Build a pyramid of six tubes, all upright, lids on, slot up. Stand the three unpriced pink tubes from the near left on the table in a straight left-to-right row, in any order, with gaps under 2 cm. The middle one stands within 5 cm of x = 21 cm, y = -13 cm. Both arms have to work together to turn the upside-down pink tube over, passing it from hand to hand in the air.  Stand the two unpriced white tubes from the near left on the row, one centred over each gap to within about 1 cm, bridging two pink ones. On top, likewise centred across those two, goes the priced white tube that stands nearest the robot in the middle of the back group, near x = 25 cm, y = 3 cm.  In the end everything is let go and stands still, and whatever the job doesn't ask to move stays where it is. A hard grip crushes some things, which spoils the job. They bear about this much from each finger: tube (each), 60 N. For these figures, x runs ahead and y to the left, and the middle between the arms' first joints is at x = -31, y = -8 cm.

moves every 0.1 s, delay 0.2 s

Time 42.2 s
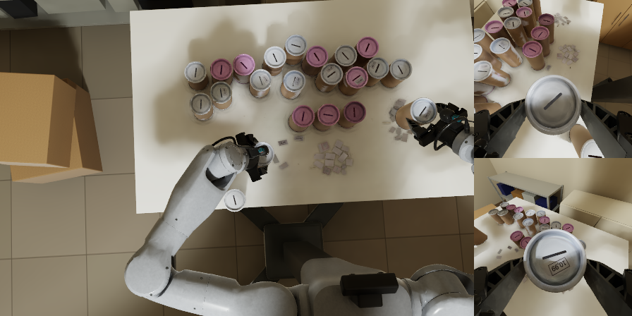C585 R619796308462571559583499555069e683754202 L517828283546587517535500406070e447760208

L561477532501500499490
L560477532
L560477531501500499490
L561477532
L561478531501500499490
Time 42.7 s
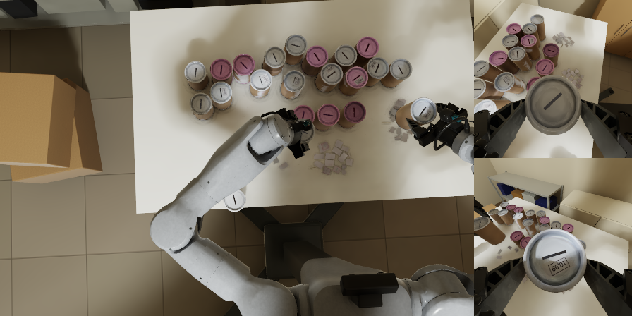C585 R619796308462571559583499555069e683754202 L546818299546587518537500407070e461763233

L559479532
L552498529
L548517525501499500490e547496523
L528529513e529500512
L510528504
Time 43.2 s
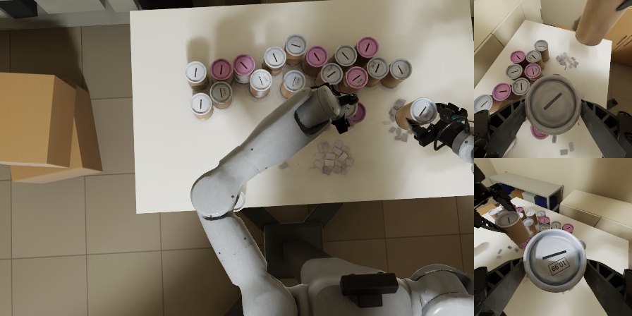C585 R619796308462571559583499555069e683754202 L574813315547586520538500408070e484759251

L501515502
L502506499
L502499500
L502499500
L502498500
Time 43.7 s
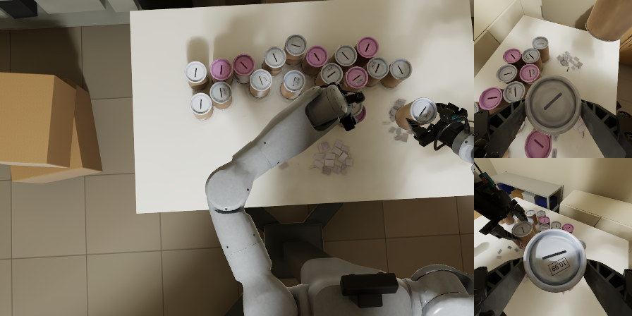C585 R619796308462571559583499555069e683754202 L579821317547586520539500408070e490760254

L502498500
L501499500
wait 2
L501506500
L502514500
L501518499
L500517498e503497501
L500510499499500501514e502492502
L498504500500500502513
L500500500500500500510
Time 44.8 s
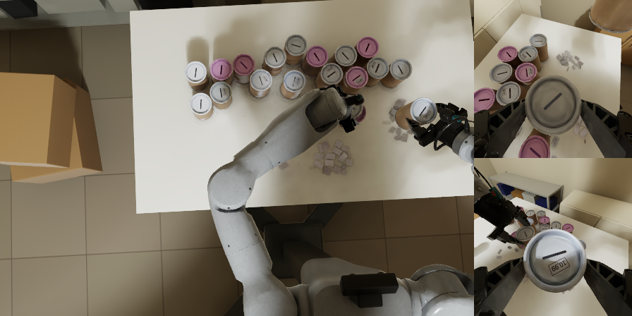C585 R619796308462571559583499555069e683754202 L580827316547586520539500408071e491761254

hold
hold
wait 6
L493490498
L488480496
L473470490
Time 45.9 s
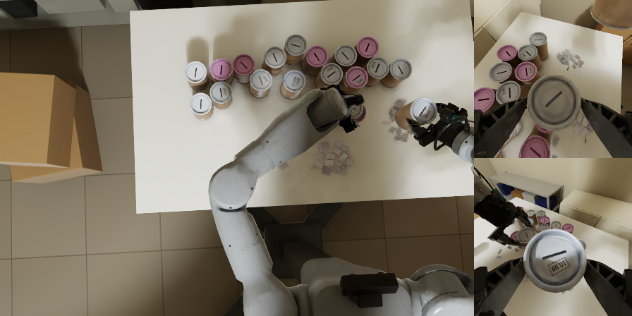C585 R619796308462571559583499555069e683754202 L580827316547586519538500408082e490760254

L462467481501497500500
L452484472501494500500e449486471
L449502465501494500500e447492464
L445514460500494501500
L446513460500493500500
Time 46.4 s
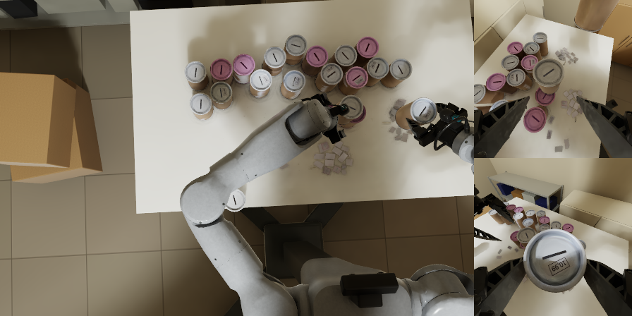C585 R619796308462571559583499555069e683754202 L565817306546586521542500409082e474755245

L447514459500493500500
L447515459500493500500
L447515459500493500500
L447515459499492500500
L448515458499492500500
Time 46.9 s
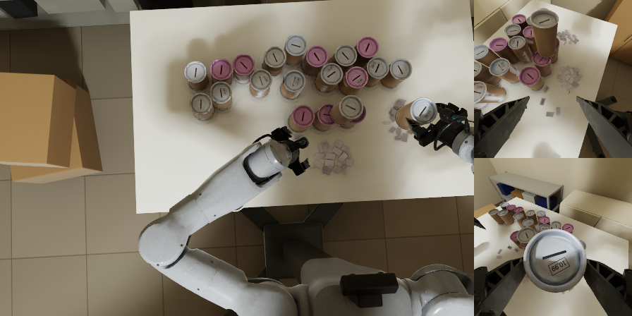C585 R619796308462571559583499555069e683754202 L539824285544586526551500414082e452757220

L448515458500492500500
L447515458499492500500
L447515458499492500500
L449514460499492500500
L451514460499492501500
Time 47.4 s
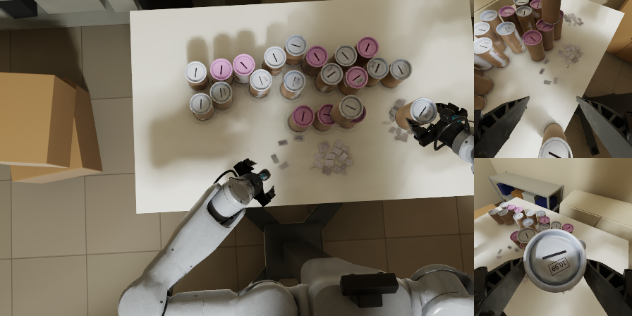C585 R619796308462571559583499555069e683754202 L513832264540586531560500420082e443756185

L461511470499493501500
L471508477499495500500e512484470
L484504489e506488487
L491503495
L497500500
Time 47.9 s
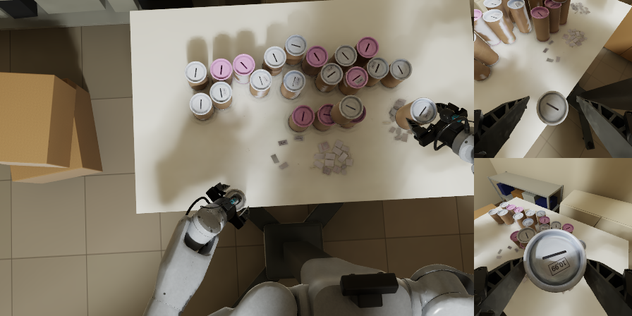C585 R619796308462571559583499555069e683754202 L496837249538586534567499426082e448751160

L498500501
L498500501
L498500501
L498500501
L498500501
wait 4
L500509500
L501519499
L504532497
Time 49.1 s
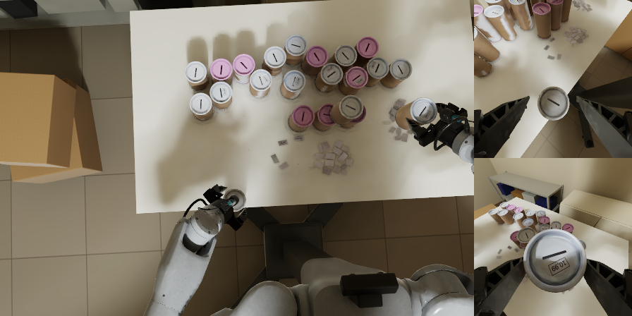C585 R619796308462571559583499555069e683754202 L494838249537586534568500427082e449750160

L505539498
L505535497
L500500500500500500500
L500500500500500500500
L503505501
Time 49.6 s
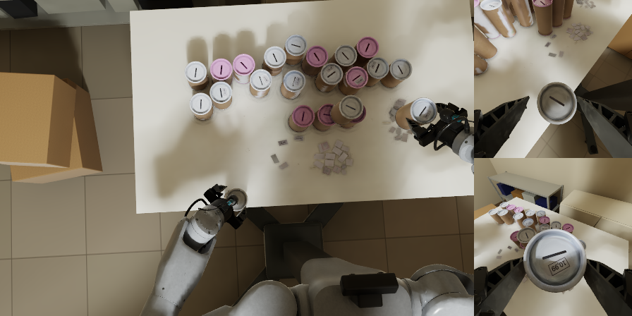C585 R619796308462571559583499555069e683754202 L494844250537585536569501427082e447751163

L504501501
L504500500
L504500500
L507499498498502500500
L510498496497503500500
L509500498498503500500
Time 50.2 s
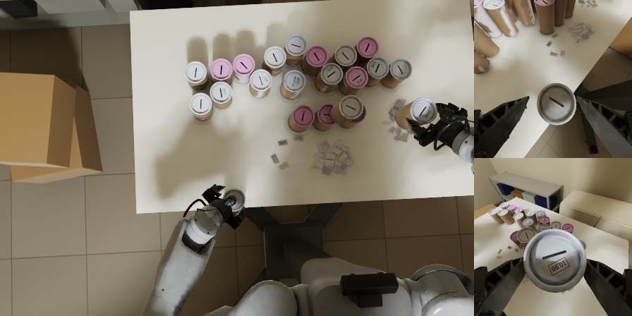C585 R619796308462571559583499555069e683754202 L493845250537586536569501428082e447751163

L505503500
L503508500
L502512500
L503515499
L503516499
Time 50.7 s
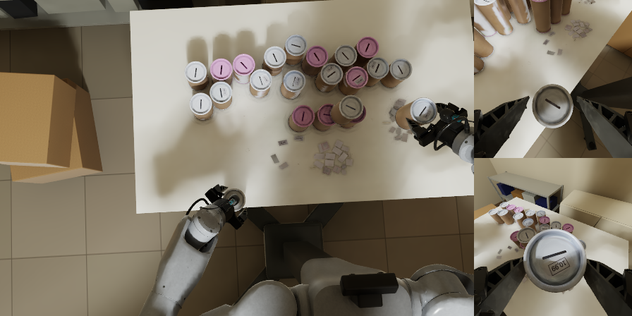C585 R619796308462571559583499555069e683754202 L495846249537587534568500426082e447751165

L502516499
L502515499
L503511499
L503507499
L503504499500501500476
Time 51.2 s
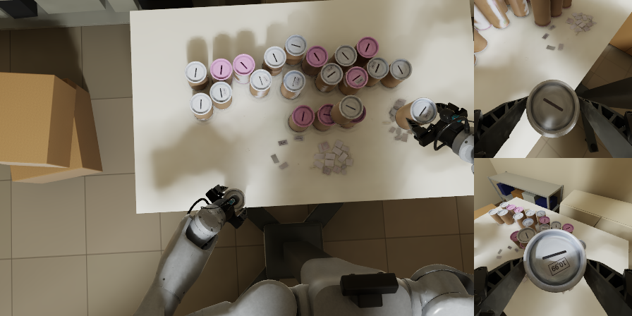C585 R619796308462571559583499555069e683754202 L495853249537587534568500426082e445752169

L502503499500500500476
L503501500500500499487
L503501499500501499490
L503501499499501500490
L502501499499501500490
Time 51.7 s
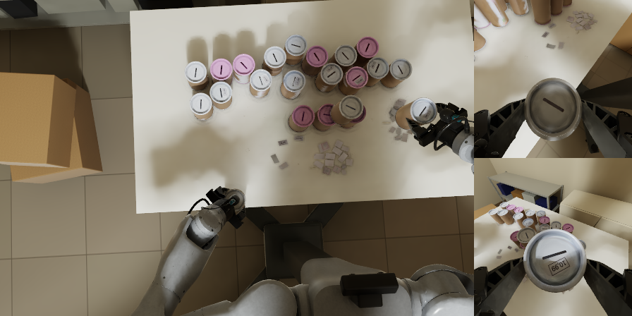C585 R619796308462571559583499555069e683754202 L495855249537586534568500427070e445753170

L502501499
L502501499
L502501499
L502501499
L502501499
L501501499
hold
L501501499
L501501499
L501490499
L501480499
L506465510
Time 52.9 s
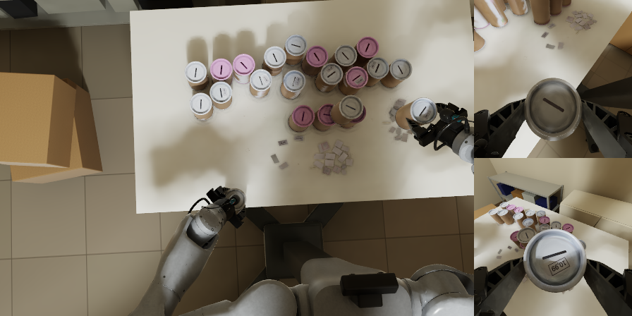C585 R619796308462571559583499555069e683754202 L495855249537587533567499426070e445753170

L512457518
L526463533
L535474543
L544478546
L543479546
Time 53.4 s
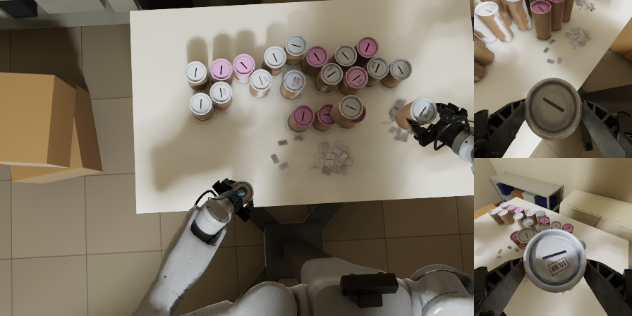C585 R619796308462571559583499555069e683754202 L503840257537587532569498427070e445754173

L543479546
L543479546
L543479546
L543479546e520511559
L543479546e525509556
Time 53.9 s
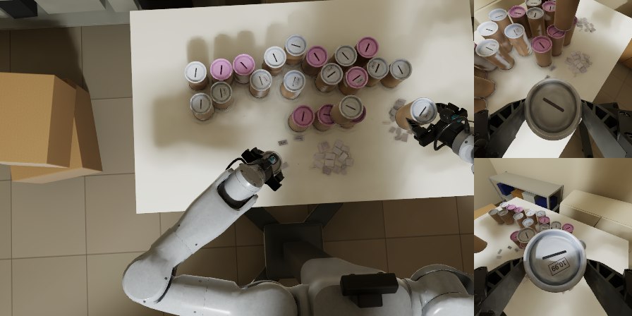C585 R619796308462571559583499555069e683754202 L524831279537587532568498427070e446758205

L545480544
L544480545
L544478545
L542483543e539486543
L540487542e540483538
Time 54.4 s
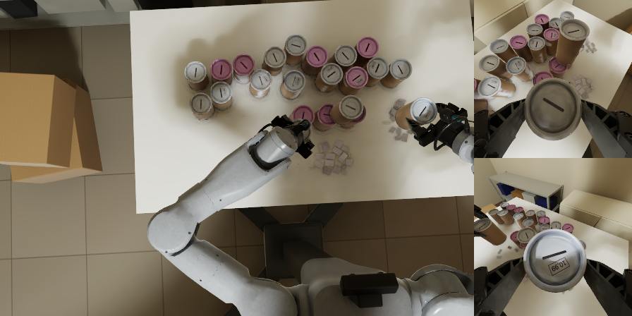C585 R619796308462571559583499555069e683754202 L545822301537587532567499426070e459760232

L527499530
L517509517
L507510506
L503504501e503494502
L501499501e500492500
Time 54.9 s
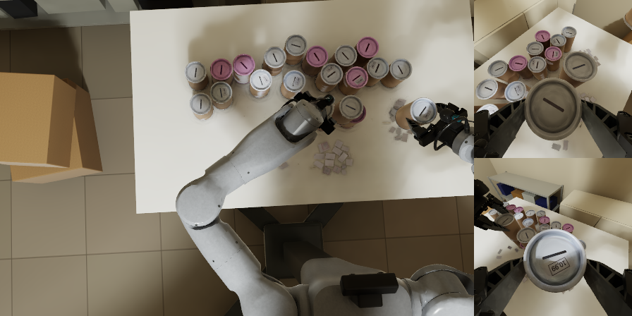C585 R619796308462571559583499555069e683754202 L558821315537587533567500426070e474757246

L500497502
L502497501
L502498501
hold
hold
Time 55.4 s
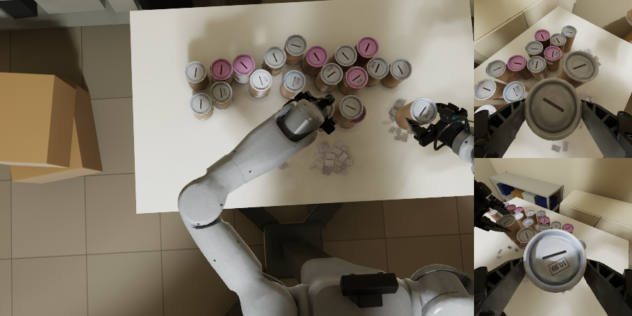C585 R619796308462571559583499555069e683754202 L559821315537587533567500426070e475755246

hold
L504506501
L507513502
L506517501
L503516500e506493504
L501510500500499500514e504487503
L498503501501500501513
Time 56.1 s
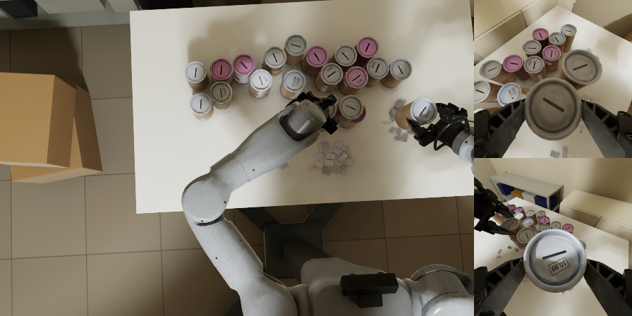C585 R619796308462571559583499555069e683754202 L561826316538586533567499426070e476757247

L499500501501500501509
hold
hold
hold
hold
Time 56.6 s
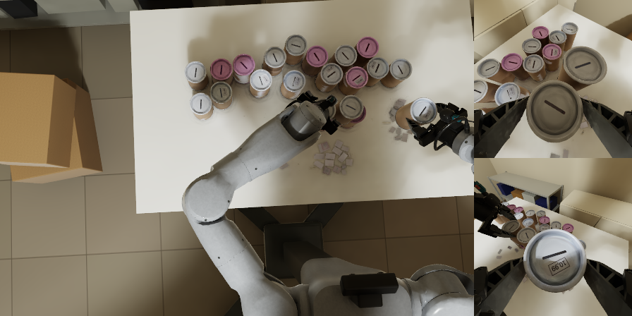C585 R619796308462571559583499555069e683753203 L562827316537586534567500426081e477753247

R489500502 L496491496
R477499504 L492482493
R456500506 L481466490501499498500
R442500509 L472457485502499498500e470474475
R432501509 L464454480505499496500e460475462
R429500509 L459456476506499494500
R431500509 L457461475506498493500
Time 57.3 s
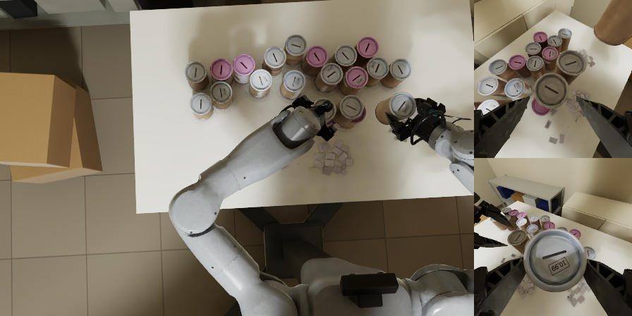C585 R601794312462570560585500553069e678745215 L555814309539585534566499425081e469747240

R433500509 L459463476506498493500
R448500507 L468471481505498495500
R461501504 L475479488504498496500
R481501503 L487489494502499497500
R492501500 L493496499
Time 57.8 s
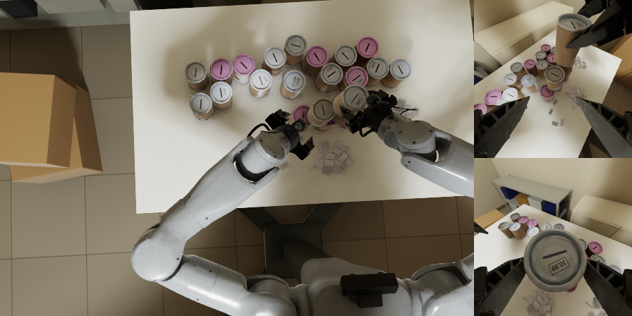C585 R572794317462571559584499555069e663734237 L539797297547578542567499426081e451745219

L497499500
L497499501
L497499501e500496497
L497499501e500496498
L498499501
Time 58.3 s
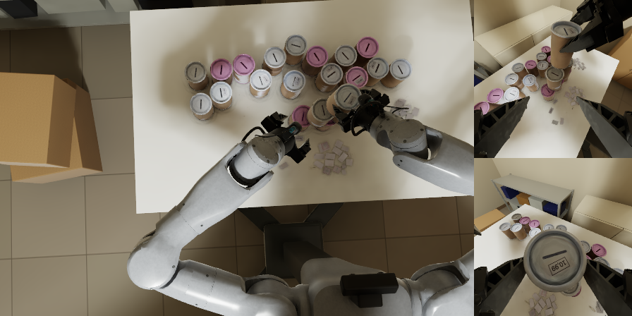C585 R569794317462571559583499555069e660732240 L537796296548577543567499426081e449745215

hold
hold
hold
hold
hold
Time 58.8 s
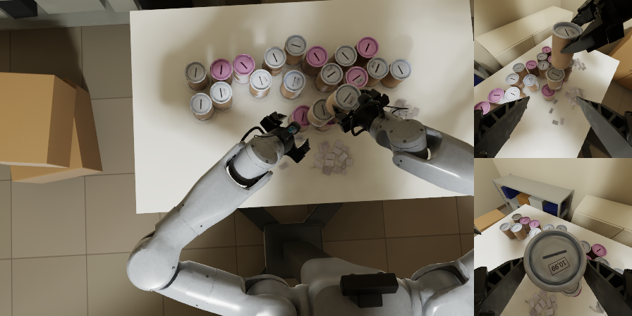C585 R569794317462571559583499555069e660733240 L536795296548576543567499426081e449745215

hold
R500507500
R501514500
R501518499
R500517498
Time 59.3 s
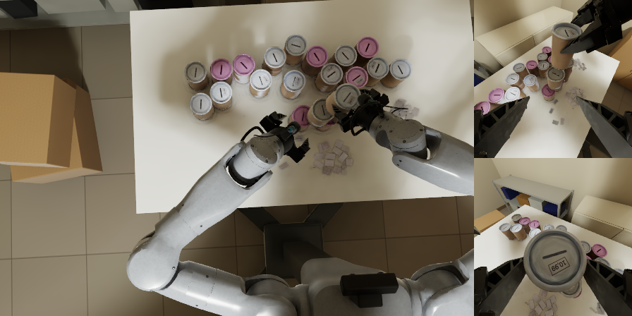C585 R569795318461570560584499555069e660733240 L536795296548576543568499426081e449744214

R500510498499500500514
R500505498499500500514
R500501499500500500511
hold
hold
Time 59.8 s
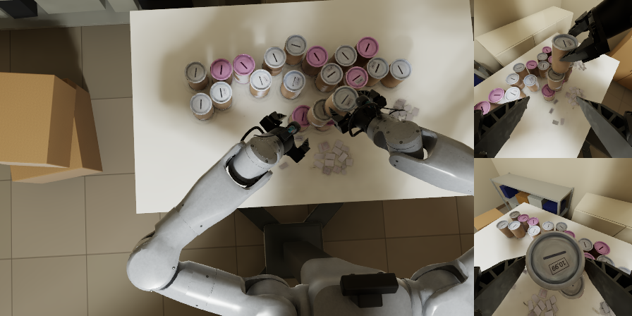C585 R569800317462571559584500555081e660735241 L536795296548576543568499426081e449744214

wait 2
R503495494
R507489490
R514478482
R519470477502500501500
R527467472505500504500
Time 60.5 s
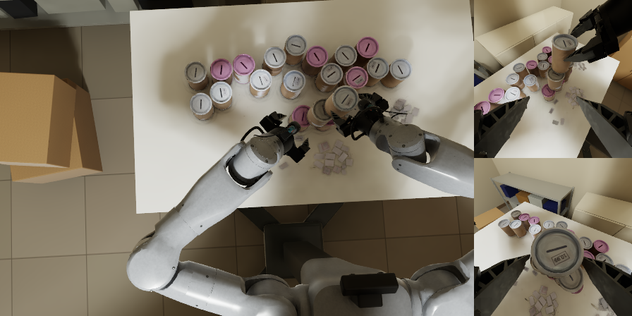C585 R571798314462571559584499555082e663735237 L536795296548576543568499426081e449744214

R534470469507500505500
R537477469508501506500
R535481472508501507500
R528486478506501506500
R521489486504502504500
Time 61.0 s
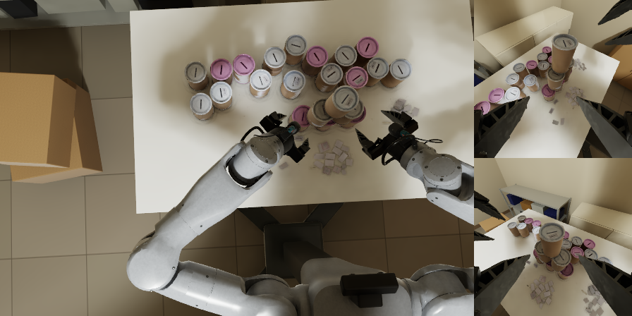C585 R585785299457563565583498556082e678742216 L536795296548576543568499426081e449744214

R511494493502501502500
R503496498
hold
hold
hold
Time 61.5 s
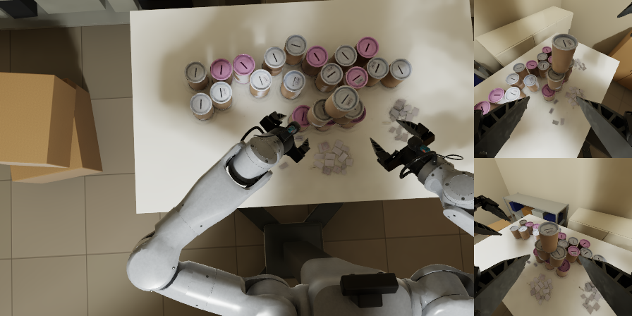C585 R591782294455558568583500555082e683753202 L536795296548576543568499426081e449744214

hold
hold
hold
hold
hold
hold
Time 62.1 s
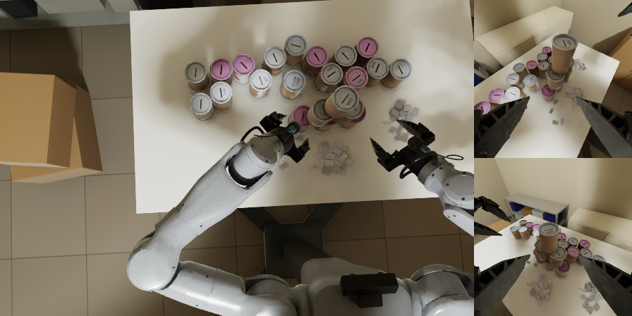C585 R591782294455558568583499555082e683753202 L536795296548576543568499426081e449744214

hold
hold
hold
hold
hold
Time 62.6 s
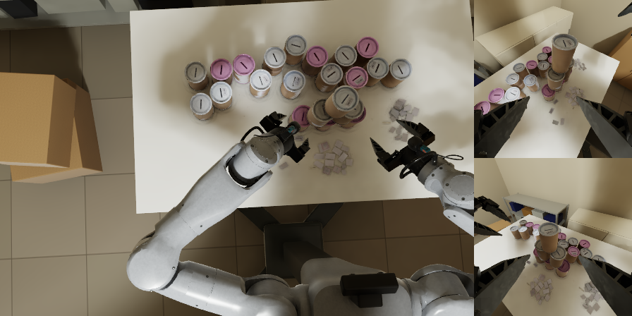C585 R591782294455558568583499555082e683753202 L536795296548576543568499426081e449744214

done
